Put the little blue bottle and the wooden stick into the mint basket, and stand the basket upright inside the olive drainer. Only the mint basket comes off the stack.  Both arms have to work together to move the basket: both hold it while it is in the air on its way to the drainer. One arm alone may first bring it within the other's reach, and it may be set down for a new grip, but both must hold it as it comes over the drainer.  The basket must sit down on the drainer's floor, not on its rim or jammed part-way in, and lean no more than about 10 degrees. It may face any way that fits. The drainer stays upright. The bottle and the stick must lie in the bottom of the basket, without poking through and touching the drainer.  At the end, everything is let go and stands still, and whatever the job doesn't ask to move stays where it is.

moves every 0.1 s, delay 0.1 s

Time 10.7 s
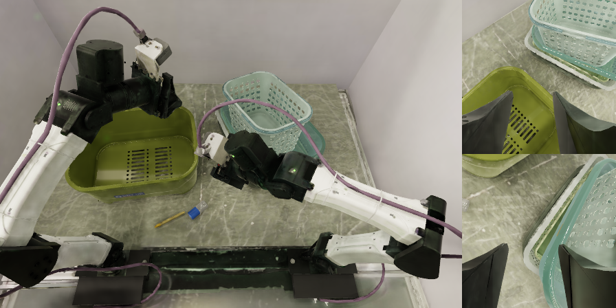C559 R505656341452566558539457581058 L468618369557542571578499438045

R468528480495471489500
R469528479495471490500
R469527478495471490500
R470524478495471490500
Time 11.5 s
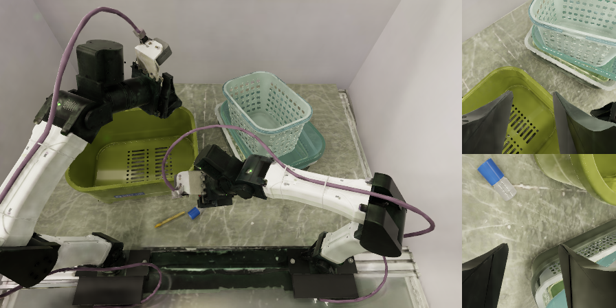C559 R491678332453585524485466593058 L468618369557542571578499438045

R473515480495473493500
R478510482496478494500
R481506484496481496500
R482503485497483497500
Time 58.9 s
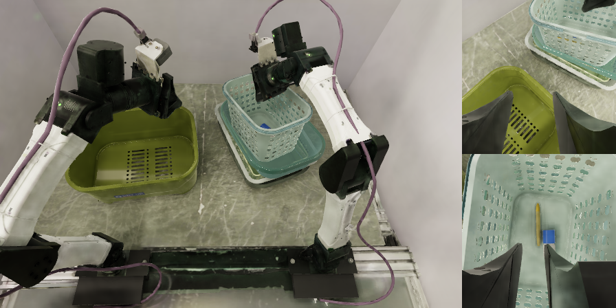C559 R527646399462576553583502556024 L468619369556542571578500438045

R474475474514506504519
R471482479516506504519
R475485490516506504514
R483489499515507504500
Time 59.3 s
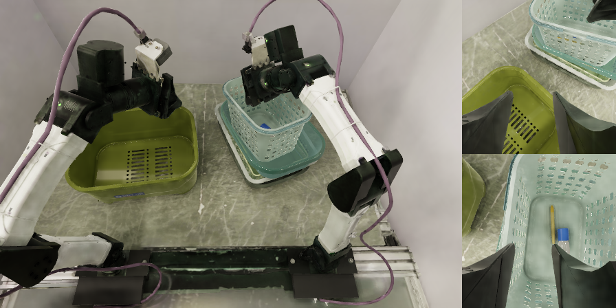C559 R519641389460570559583500555042 L468619369556542571578500438045

R488490503513507503500
R490491501512506503500
R491488500511505503500
R492488498511505503500
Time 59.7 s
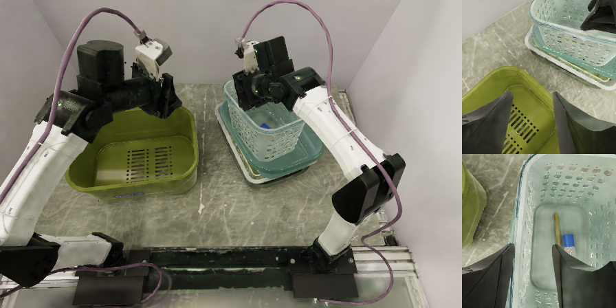C559 R515642388463565566586497552043 L468619369556542571578500438045

R493487498510504503500
R493489497510504503500
R494490498509503502500
R497490499508503502500
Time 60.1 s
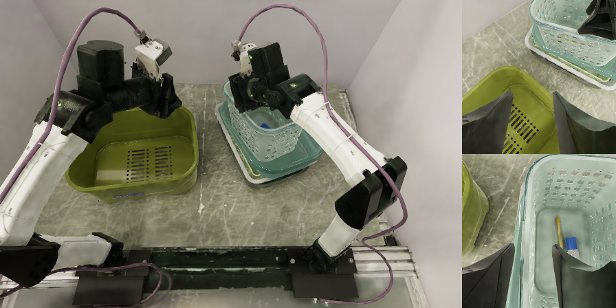C559 R513641387464562570587495550043 L468619369556542571578500438045

R498489500507502502500
R500490501506502502500
R501490500505502502500
R501491499504501502500
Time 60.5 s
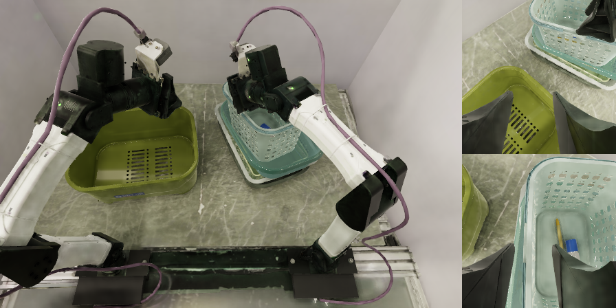C559 R512641387465560572587493548043 L468619369556542571578500438045

R500491499504501502500
R500492499504501502500
R499494499503501501500
R499497500
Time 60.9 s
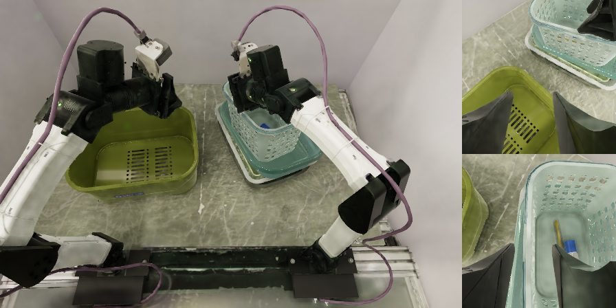C559 R512639387465557574588493547043 L468619369556542571578500438045

hold
R500503501
R500503501
R500503501
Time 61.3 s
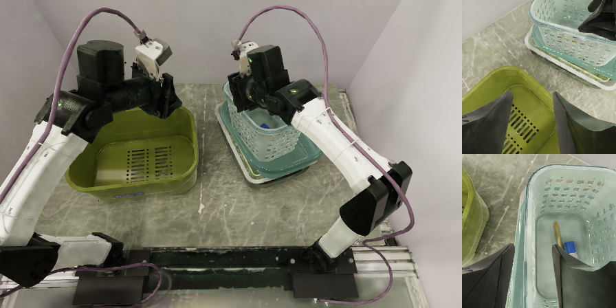C559 R512638387465556575588493547043 L468619369556542571578500438045

R500503501
R500503501
R500502501
R500502501
R500502501
R499511499
R499519498
R499529497499499498500
R499531495
R498523495
R498515496503499501500
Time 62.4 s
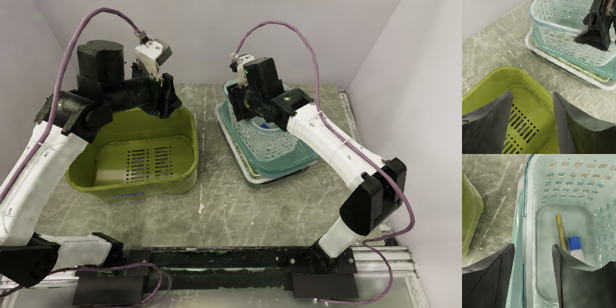C559 R512650386467561572588492547043 L468619369556542571578500438045

R498504497505499502500
R499497498506500503500
R499493498505500502500
R500494497503500501500
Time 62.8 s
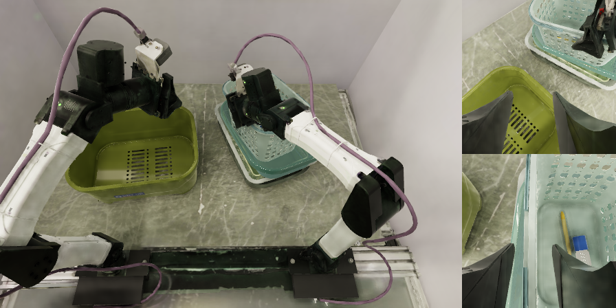C559 R512655385466560573588492547043 L468619369556542571578500438045

R500495497502500501460
R500496497502499501460
R500495497502499501469
R501495497502500501488
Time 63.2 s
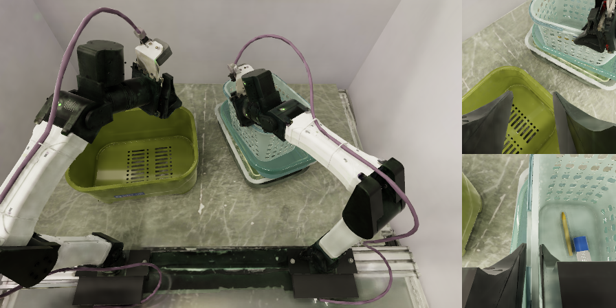C559 R512655385466559573588492547012 L468619369556542571578500438045

R501496497502500500488
R501496498501500500488
R500487499
R501477500
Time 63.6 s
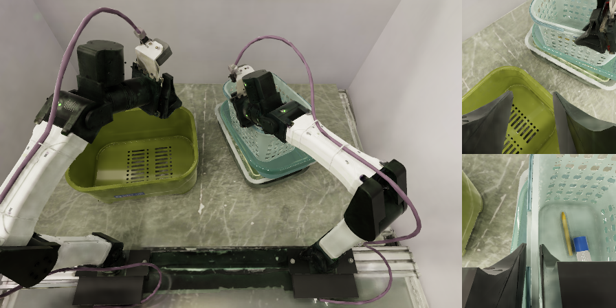C559 R512654385466558573588492548012 L468619369556542571578500438045

R501462500
R500447502
R498449504503500501490
R497451505503499501490
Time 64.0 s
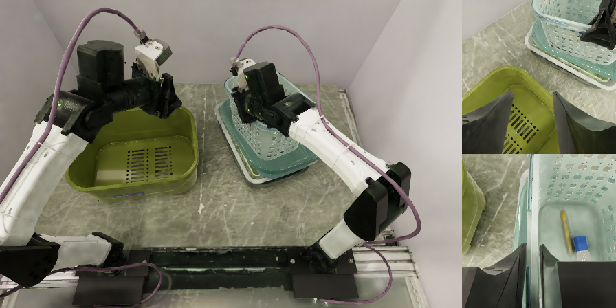C559 R512646383466559573588493547012 L468619369556542571578500438045

R498459504
R499461504
R498455503
R500453499
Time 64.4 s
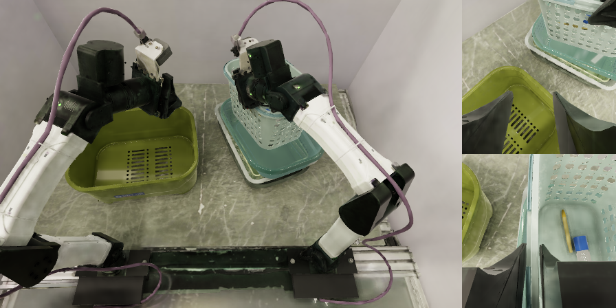C559 R512632384465557574588493547012 L468619369556542571578500438045

R500462498
R501468487500496498490
R501475478499493497490
R501481466499490497490
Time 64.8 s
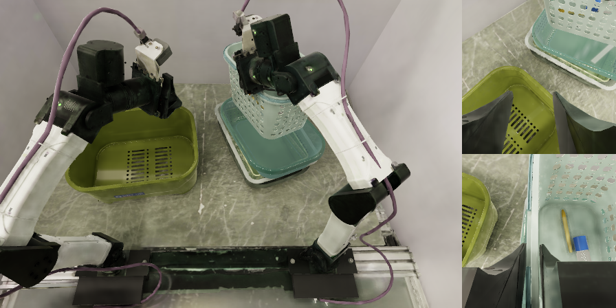C559 R512620383464556574588493548012 L468619369556542571578500438045

R500480459501487498490
R500481461503487499490
R503480457505486501490
R504480456506486501490
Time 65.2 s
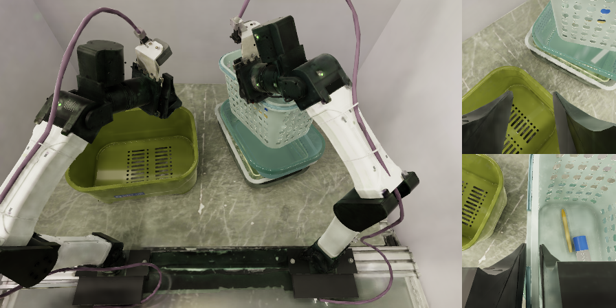C559 R511617372458560569583494556012 L468619369556542571578500438045

R502484460506486501490
R499485460506485501490 L504494499499499499500
R498489460506485500490 L509487497498498499500
R499492464505486500490 L511483496497498498500
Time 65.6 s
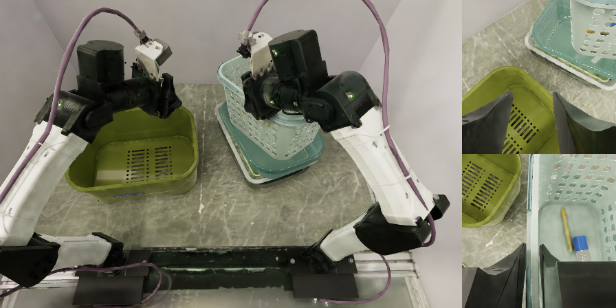C559 R513614357449557564576494565012 L468618369556542571579499438045

R499493462505486500490 L515478495495497497500
R500492461505486501490 L515479493492495497500
R500494463505486500490 L515483493491494498500
R500495461505486500490 L518486491490494498500
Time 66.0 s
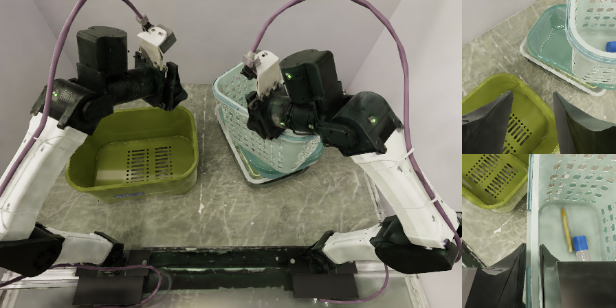C559 R514613344441556559567493574012 L473609368557541571579496439045

R500496460505486500490 L519490489489493498500
R499498467505487500490 L516494490489493498500
R500497470505489500490 L520498489489493498500
R500497476505491500490 L520503489488492498500
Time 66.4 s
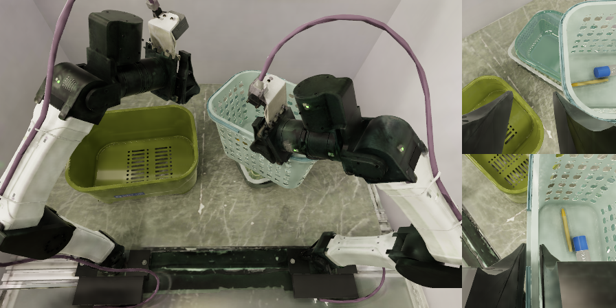C559 R515613330433554551557493582012 L481603365557543570580490441045

R498497480504492500490 L519504490489493498500
R498498488504494499490 L518505491491493498500
R498497495504497499490 L513507493492493499500
R497497499504499499490 L511505494494493499500
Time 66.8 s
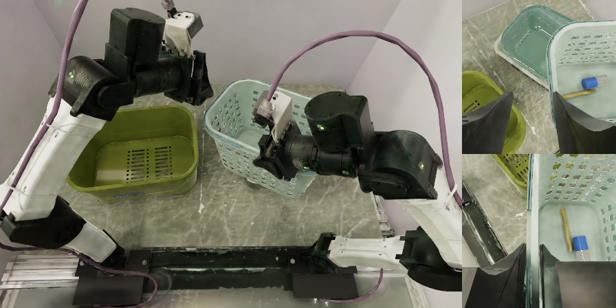C559 R515613322428553545549492587012 L488603362556547568581483444045

R497498500504499499490 L510503496495494499500
R497497502503499500490 L507503498496495499500
R498496504503500500490 L506503498496495500500
R497495505503500500490 L506503498496496500500
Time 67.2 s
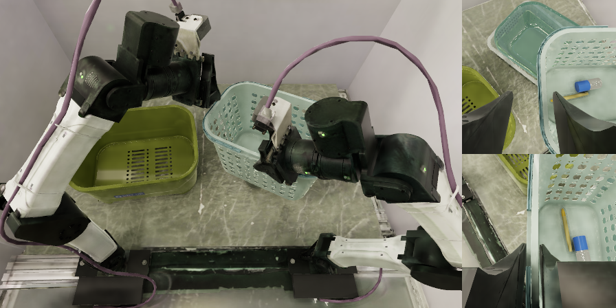C559 R515613320428553544547491588012 L492604360555549568583480448045

R497495505503500500490 L508503497496496500500
R496495506503500500490 L507504497497497500500
R496495506503500501490 L504504498497497500500
R496495506503500501490 L501503499498497501500
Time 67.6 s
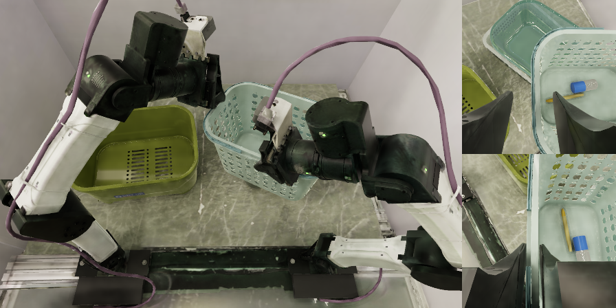C559 R516614320428554544547491588012 L494604359555550568583478449045

R496495505503500501490 L499502500498497501500
R496495505 L499502501
R496495505 L500502500
R497494503 L500503500
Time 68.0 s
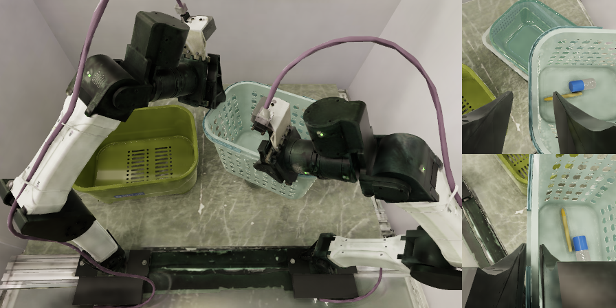C559 R515614321429554545547489588012 L494604359554550568584477450045

R499494502 L500503500
R500495501
R501496500
R501497499
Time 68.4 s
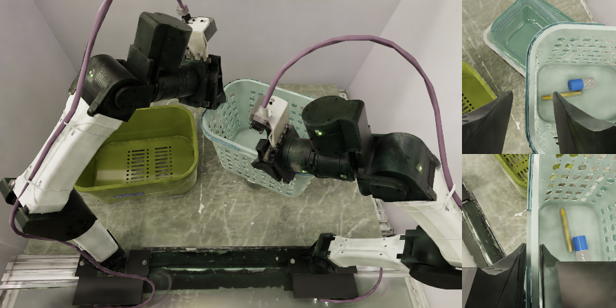C559 R514613321428553545547489588012 L494605359552551568585477452045

R501497499
R501498499
R501498499
hold
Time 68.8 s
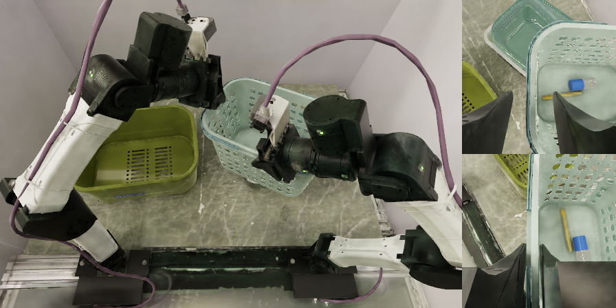C559 R514613321428552545547489588012 L494605359552551568585477452045

hold
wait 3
L503507500
L504513500499500500500
L505515500
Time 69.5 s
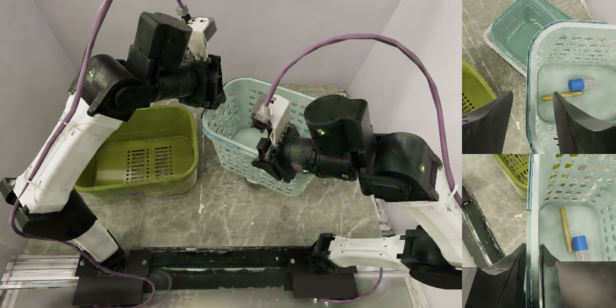C559 R514612321428552545547489588012 L494606359552552568585478452045

L503512499
L501504499502499496500
L500500498502499496500
L499498498503499496500
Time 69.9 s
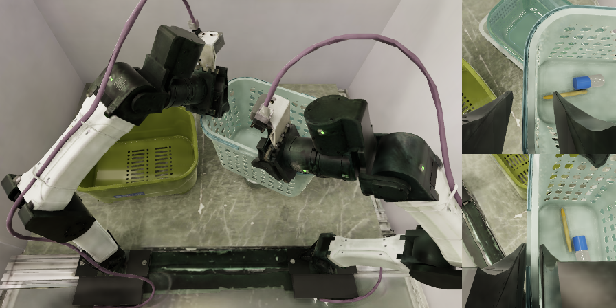C559 R514612321428552545547489588012 L496614360551556565585478452045

L499495499503499496500
L499499498503499496500
L498500498502499497500
L498500498502499497500
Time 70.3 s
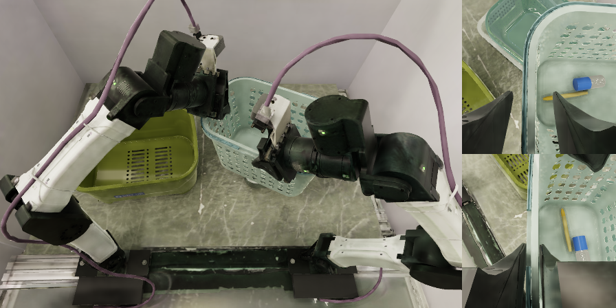C559 R514612321428552546547489588012 L497615360551556565585478453045

L498496498503499497500
L498494498503499497500
L497493498503499497460
L496492498503499497460
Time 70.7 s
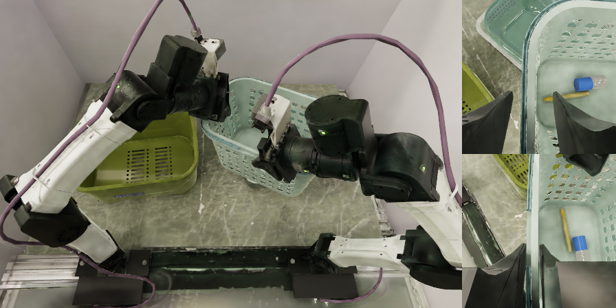C559 R514612321428552546547489588012 L497617360551556565585478453039

L496492498503499497468
L495494495502502498488
L495494496502502499489
L496495496502502499489
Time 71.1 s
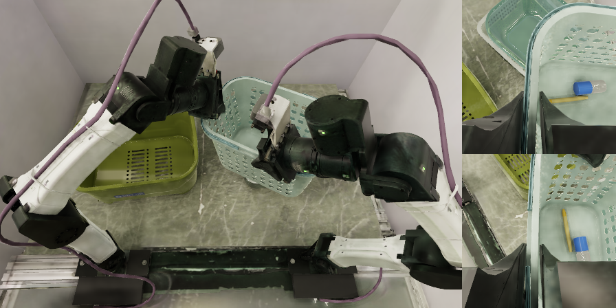C559 R514612321427552545546489588012 L497616360550554567586476455013

R501501501 L497495496
R501501501 L497495496
R501501501 L497495497
R502502501 L498496497
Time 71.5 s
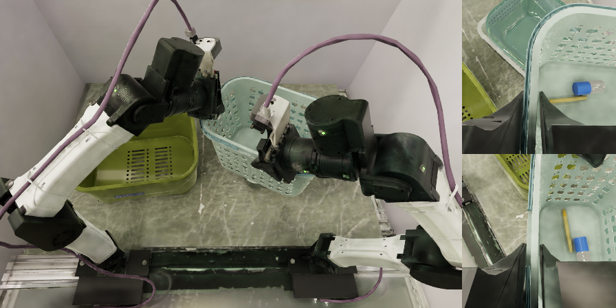C559 R514612321427551544546489588012 L497616360550553568586475456013

R502502501 L500497496501503501490
R502502501 L500497496501503501490
R502502501 L500497496501503501490
R502502501 L499497497
R502502501 L499498497
R502502501 L500498497
R502502501 L500498497
R502502502 L500499497
R503502502 L500499497
R502502502 L500499497
R502502501 L500499497
R503502502 L500499497
R492503504500499500490 L487499497500500502490
R482503506500497500490 L473499498500498503490
R471504508500494501490 L459499498500495504490
R464506509500493502490 L450502497499493505490
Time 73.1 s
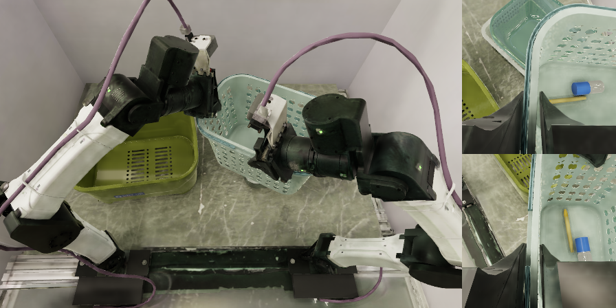C559 R511611321425550543544489589013 L493614361549551570587476456013

R470507507499494501490 L457504496499494505490
R471508507499494501490 L458505496499494505490
R470510509499494501490 L457507497498494506490
R471510509499494500490 L458508498498495506490
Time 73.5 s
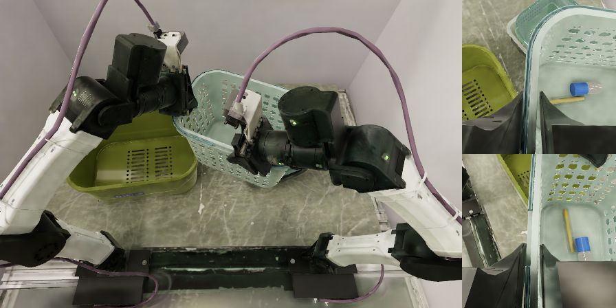C559 R500611323420546537536489593013 L479612361542551575591478464013

R468510510499493501490 L455507498498494506490
R468511510499493500490 L455508498498493506490
R472511510498493500490 L459508497497494506490
R471511511498493500490 L458508498497494506490
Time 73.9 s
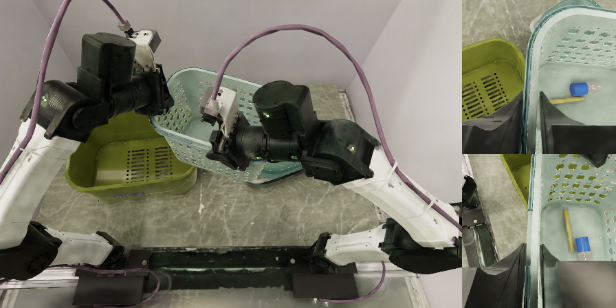C559 R489612325415543531529489595013 L465612361534552578594482471013

R470511512498493500490 L457508499497493505490
R473511512499493499490 L462508499497494505490
R472511512499493499490 L460508499497494505490
R471512513499492499490 L459507500497493505490
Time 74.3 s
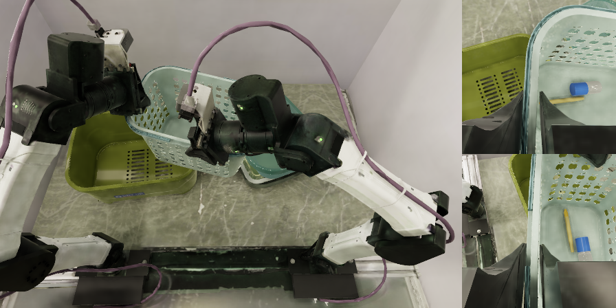C559 R479612327411540524521490597013 L451611360526552581597485479013

R474513514498493499490 L463509501497494504490
R472513515498493499490 L460509500497493505490
R471514515499492499490 L460509501497493504490
R474513515499493499490 L464508502497494504490
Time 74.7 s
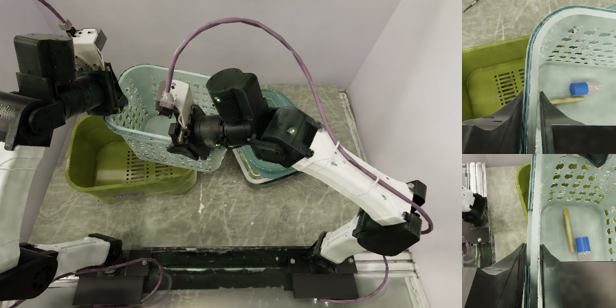C559 R468613329409537516513490599013 L439611360517552583598488487013

R472514517499493500490 L461509503497494505490
R471514518498493500490 L460509503496493504490
R474515518498493499490 L464510504496494504490
R471514519498492499490 L461509504496493504490
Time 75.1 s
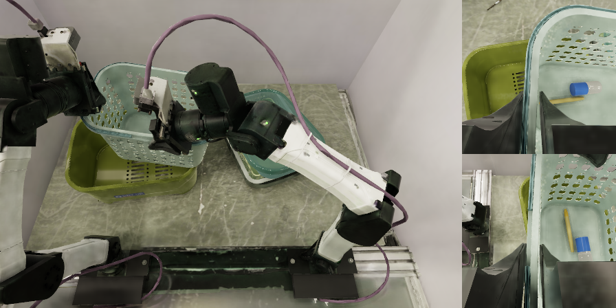C559 R458614331407534508505489599013 L426611359508553585600491496013

R470514520499492500490 L460508504497493504490
R473514519499493500490 L465507505497494503490
R473517519499493500490 L465509505497494502490
R473519520499493500490 L465511506498494502490
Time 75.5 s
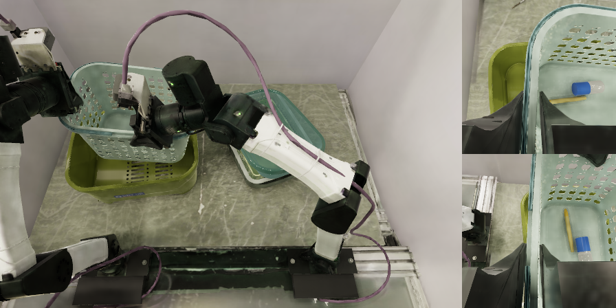C559 R448615334405532500497489599013 L413611359498553585600496505013

R475527521499494499490 L468520507498495500490
R478535521499495498490 L473529509498496499490
R487543519498498497490 L484540510498499497490
R492547518499500496490 L490544512499500496490
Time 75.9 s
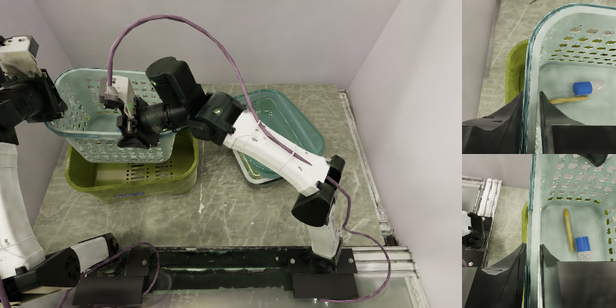C559 R440620335406532493490490599013 L403616357491554583599498512013

R495541518 L494535512500501496490
R496541518500501497490 L496535513500502495490
R496540518501502497490 L496535513501502494490
R497542517500502496490 L497538513501502493490
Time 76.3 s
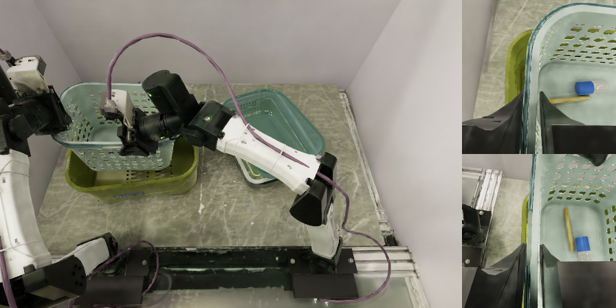C559 R437631336407535491488492599013 L400628358490556582599497513013

R497546516500502496490 L497543512501503493490
R496548517500502496490 L496544513501503493490
R496545517500502497490 L496540513501502494490
R497546517500502497490 L496541513501502494490
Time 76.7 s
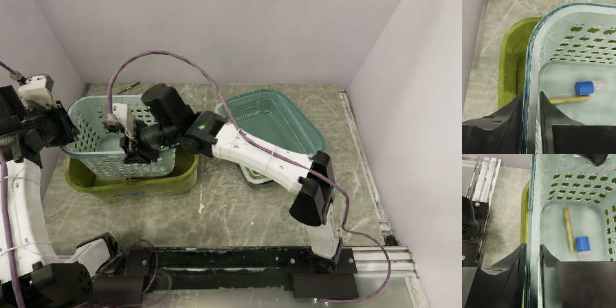C559 R436641336409539490487494599013 L399641357493558581599493514013

R497548517501502498490 L497541514502503495490
R498545516501502498490 L497538512502502495490
R498543516 L497536511501502495490
R499538516 L498530511502502496490
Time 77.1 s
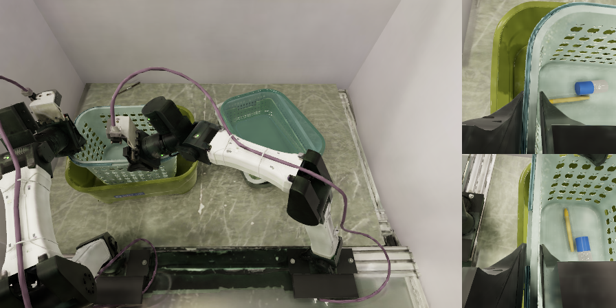C559 R435652336410542490487495599013 L398653358495558581599490514013

R499536515501502499490 L498528511502502496490
R500532514 L499525509501502496490
R501529514 L499522509501502496490
R502527513 L500520509501502497490
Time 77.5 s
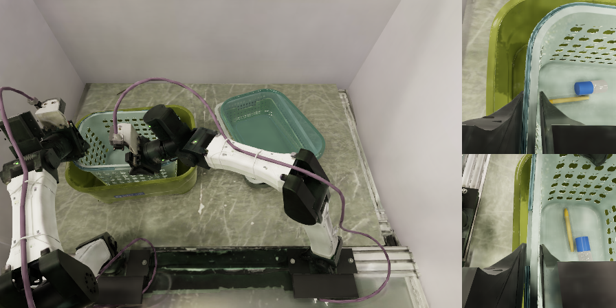C559 R435659337410542490487494599013 L397659359495558582598489514013

R502527513 L501520508500502496490
R502526512 L501520507500502496490
R502524512 L501518507500502496490
R503525511 L501519506499502496490
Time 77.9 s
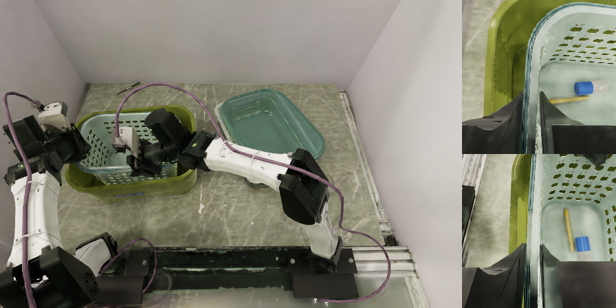C559 R434662337410542491487493599013 L397662359495557582598489513013

R503525511 L502520506499502496490
R503522511 L502517506499502496490
R504521511 L502516505499502496490
R504518510 L502514505499502496490
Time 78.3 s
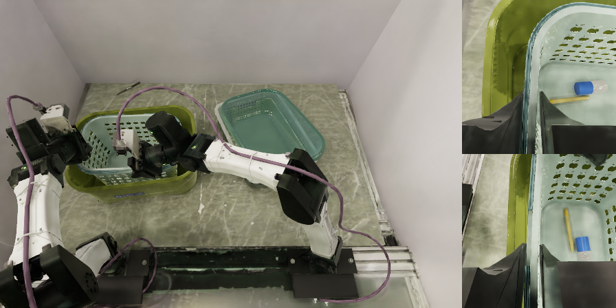C559 R434664338410542491487493599013 L397664359495556582599489513013

R504518510499502498522 L503513505499502496522
R504517510499502498522 L503513505498502496523
R504517510498502498520 L502513505498502495521
R503518500497499498500 L498513503497497494500
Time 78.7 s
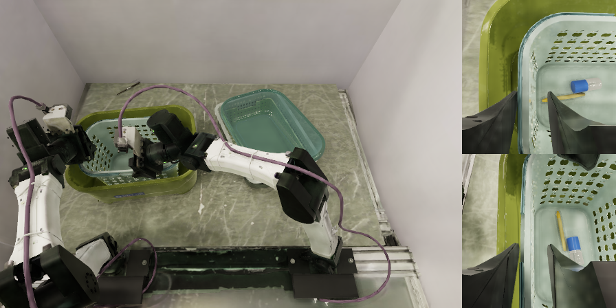C559 R435664342409541496491491599033 L398664360499555584599491507033

R500517491497496498500 L496514502496494494500
R499514487497496498500 L496512499496493495500
R499508488497496498500 L495507499497493496500
R499502489498496499500 L495502499498494498500
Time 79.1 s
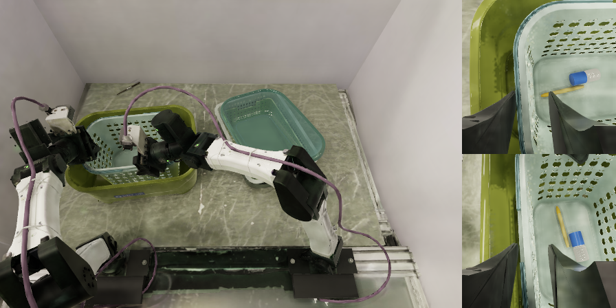C559 R436668344410543497493492599034 L399667361502556583599487506035

R499498490498496500500 L495501499499496499500
R499498491499497500500 L496500499499497500500
R499499493 L497499499
R500499495
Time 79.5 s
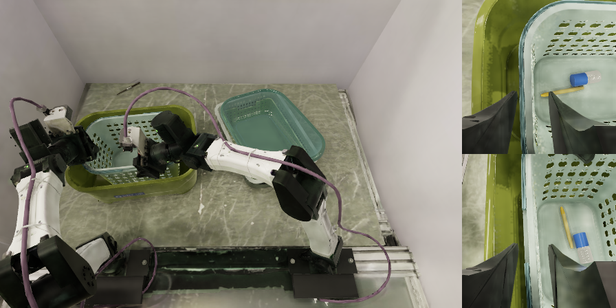C559 R436669343410542495491493599034 L398668361500557582598485510035

R501499498
hold
R501499501
R501498502
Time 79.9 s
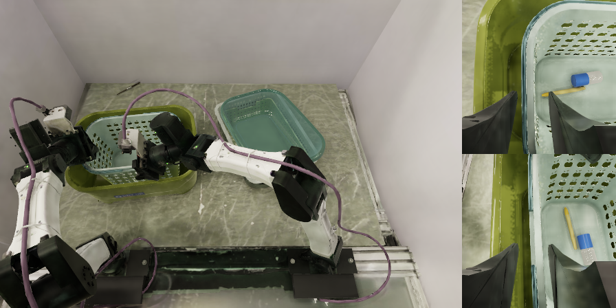C559 R435669341410543493490494599034 L398668361499557582598486512035

R500497502
R500497502
R500497502
R500497502
R500497502
R500497502
R500484501 L501486501
R500471501 L500473501
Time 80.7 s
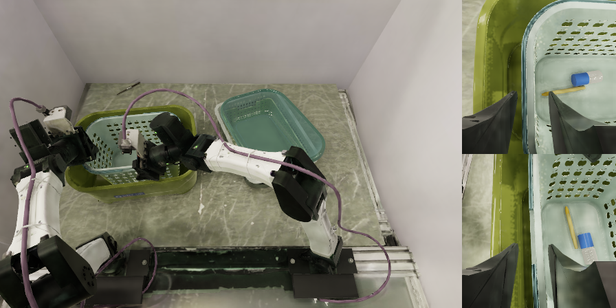C559 R436669341410543493490494599034 L398668360499558582598485512035

R503452500 L500456502
R504435500 L501448501
R512432497 L503450498
R520432493 L504456495497501498500
